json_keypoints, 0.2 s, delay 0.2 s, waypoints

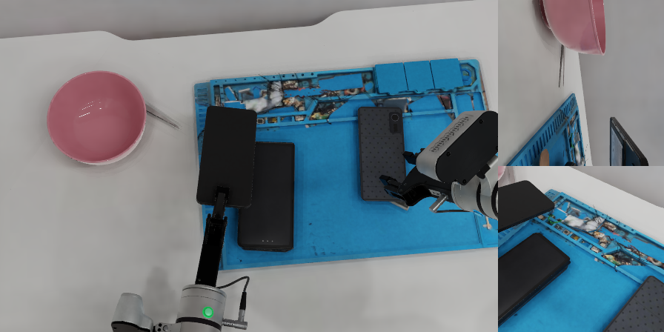R 391 -223 108, 45 32 -83, 61 -79 3, 42. L 384 30 107, 94 -25 -22, 20 -13 97, 9. Camera 162 19 939, 30 -4 -95, -12 -99 0
{"right": {"points": [337.3, -261.7, 207.9, 372.3, -199.0, 107.0, 410.3, -247.9, 108.7]}, "left": {"points": [270.5, 60.8, 134.1, 386.3, 28.6, 121.3, 380.7, 32.2, 93.4]}}

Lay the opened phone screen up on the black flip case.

{"right": {"points": [337.6, -260.9, 208.4, 371.9, -198.6, 106.8, 410.6, -248.1, 108.9]}, "left": {"points": [240.2, 44.4, 119.1, 350.6, 2.2, 95.9, 345.4, 3.9, 76.7]}}
